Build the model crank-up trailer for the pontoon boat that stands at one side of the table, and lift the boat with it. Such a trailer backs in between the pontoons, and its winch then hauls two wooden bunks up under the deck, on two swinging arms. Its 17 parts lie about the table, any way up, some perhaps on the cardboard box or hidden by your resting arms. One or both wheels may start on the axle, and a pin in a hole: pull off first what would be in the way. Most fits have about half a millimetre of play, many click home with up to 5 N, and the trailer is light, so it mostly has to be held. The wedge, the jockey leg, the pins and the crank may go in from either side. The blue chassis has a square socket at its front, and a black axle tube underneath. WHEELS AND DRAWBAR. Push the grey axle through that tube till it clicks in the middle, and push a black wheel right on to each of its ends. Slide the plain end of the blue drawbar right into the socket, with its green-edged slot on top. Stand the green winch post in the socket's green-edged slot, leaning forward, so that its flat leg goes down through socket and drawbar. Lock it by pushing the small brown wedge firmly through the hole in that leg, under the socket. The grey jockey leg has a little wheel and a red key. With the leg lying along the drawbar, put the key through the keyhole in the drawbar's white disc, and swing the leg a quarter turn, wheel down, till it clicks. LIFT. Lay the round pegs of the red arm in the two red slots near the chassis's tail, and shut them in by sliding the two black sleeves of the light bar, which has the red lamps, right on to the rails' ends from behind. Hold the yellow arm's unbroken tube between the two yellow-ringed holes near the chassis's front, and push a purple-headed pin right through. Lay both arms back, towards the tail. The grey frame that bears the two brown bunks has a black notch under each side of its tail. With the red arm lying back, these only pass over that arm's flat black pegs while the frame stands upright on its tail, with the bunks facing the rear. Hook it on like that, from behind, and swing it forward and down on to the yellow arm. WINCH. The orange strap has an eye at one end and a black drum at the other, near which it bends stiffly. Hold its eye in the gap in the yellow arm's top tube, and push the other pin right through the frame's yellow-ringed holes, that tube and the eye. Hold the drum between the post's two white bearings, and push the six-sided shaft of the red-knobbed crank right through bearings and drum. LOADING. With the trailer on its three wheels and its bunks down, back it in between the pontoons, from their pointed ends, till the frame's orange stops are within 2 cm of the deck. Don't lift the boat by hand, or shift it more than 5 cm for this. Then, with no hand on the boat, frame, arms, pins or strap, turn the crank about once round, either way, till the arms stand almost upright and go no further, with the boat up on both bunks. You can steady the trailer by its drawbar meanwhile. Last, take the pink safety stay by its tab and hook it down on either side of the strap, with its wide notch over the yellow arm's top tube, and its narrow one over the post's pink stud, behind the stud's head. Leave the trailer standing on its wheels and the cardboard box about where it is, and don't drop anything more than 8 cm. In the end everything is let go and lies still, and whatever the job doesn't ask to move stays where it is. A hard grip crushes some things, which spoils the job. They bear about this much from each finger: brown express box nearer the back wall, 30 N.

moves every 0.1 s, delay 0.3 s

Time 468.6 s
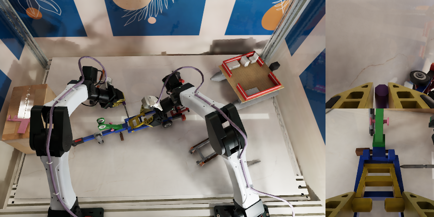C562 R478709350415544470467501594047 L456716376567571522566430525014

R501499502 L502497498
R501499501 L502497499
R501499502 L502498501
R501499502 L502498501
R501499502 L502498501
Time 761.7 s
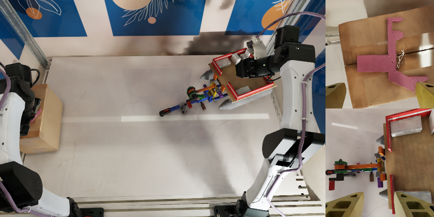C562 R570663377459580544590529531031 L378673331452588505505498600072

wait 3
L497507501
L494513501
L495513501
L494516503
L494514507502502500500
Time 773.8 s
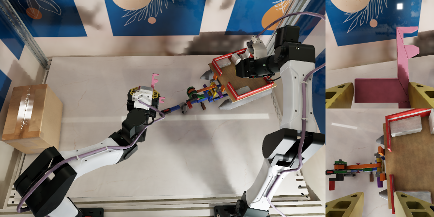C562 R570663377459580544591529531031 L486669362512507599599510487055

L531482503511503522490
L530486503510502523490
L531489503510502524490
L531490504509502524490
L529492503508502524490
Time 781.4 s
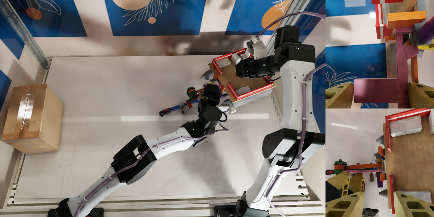C562 R570663377459580544591529531031 L547686376514502599496600498055

L497496505502500495490
L497495505502500495490
L497495505502500495490
L499496503501500495490
L499498502501500496490
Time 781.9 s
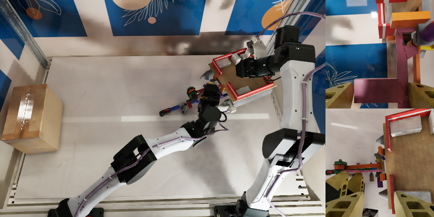C562 R570663377459580544591529531031 L547686376514501599497600499055

L499499502
L499500502
L499500502
L499499502
L499499502
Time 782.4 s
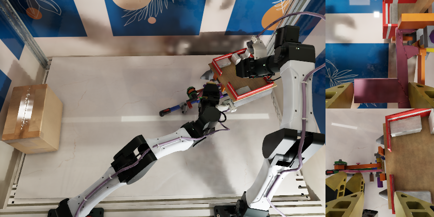C562 R570663377459580544591529531031 L547685376514499599502600501055

L499498502
L499499501
L500499501
hold
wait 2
L499499502
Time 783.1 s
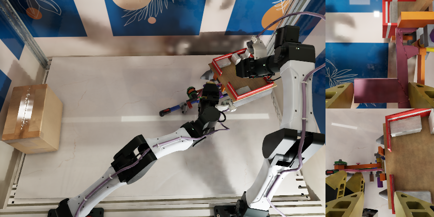C562 R570663377459580544591529531031 L547685376514499599502600501055

L498500503
L498500503
hold
hold
hold
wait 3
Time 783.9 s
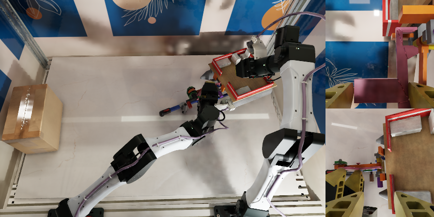C562 R570663377459580544591529531031 L546685377514499599502600501055

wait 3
L501504498
L501507498
L501509498
L501513498
L501513498
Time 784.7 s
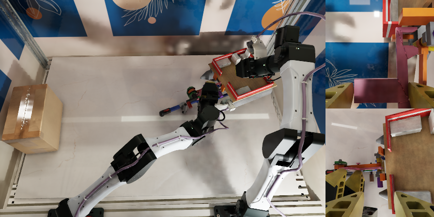C562 R570663377459580544591529531031 L546685377514499599502600501055

L501514498
L501514498
L500513498
L500511498
L500509498
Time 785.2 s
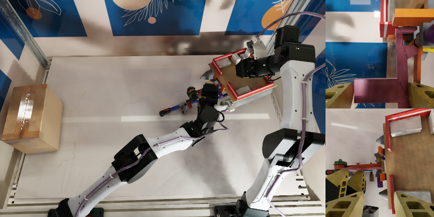C562 R570663377459580544591529531031 L546687377514498599503600501055

L500510498
L500509498
L500509498
L501509498498500503490
L501509498498500503490
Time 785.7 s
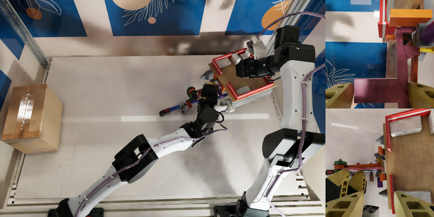C562 R570663377459580544591529531031 L546688377514498599504600502055

L501505498
L500503499
hold
hold
hold
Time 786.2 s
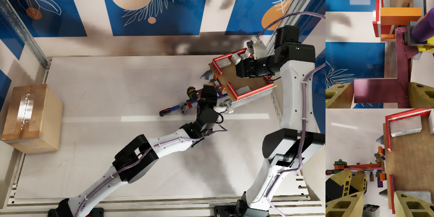C562 R570663377459580544591529531031 L546690377515498599503600501055

hold
L500500501
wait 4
L500500500500500501514
L500500500500500500510
L500500500500500500509
L500495500
L500495500
L500495500
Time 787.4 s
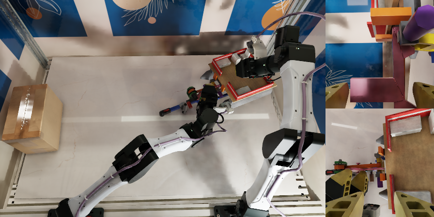C562 R570663377459580544591529531031 L546691377515501599500600499066

L500495491
L500494483
L497495477
L497495471
L498495469
L497495471
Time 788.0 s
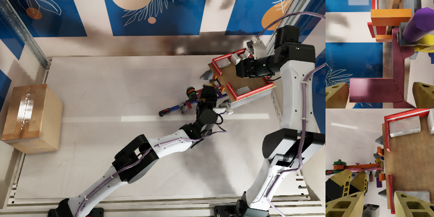C562 R570663377459580544591529531031 L546691376515499599502600500066

L497495474
L498489477
L498473485503499494500
L497463489505499492500
L495458490505498490500
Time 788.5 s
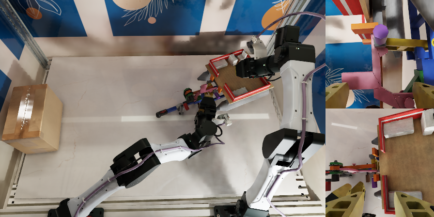C562 R570663377459580544591529531031 L545698366516504599495600497065

L495458488505498490500
L497458487506499490500
L498459486506499489500
L498460488506499490500
L498460491505499490500
